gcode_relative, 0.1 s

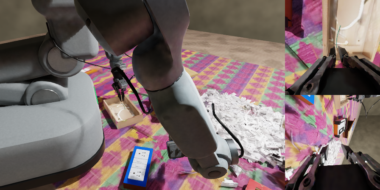R 344 -326 170, 37 77 -51, 4 54 84, 44. L 197 182 33, 5 -17 -98, -98 -21 -1, 12. Camera -5 -793 663, 28 81 -51, 95 -32 0

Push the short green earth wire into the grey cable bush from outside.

T1 G91 G1 X0.0 Y0.0 Z0.0 A0.0 B0.0 C0.0 S43.6
T2 G91 G1 X-0.5 Y-0.7 Z-3.6 A0.0 B0.0 C0.0 S10.4
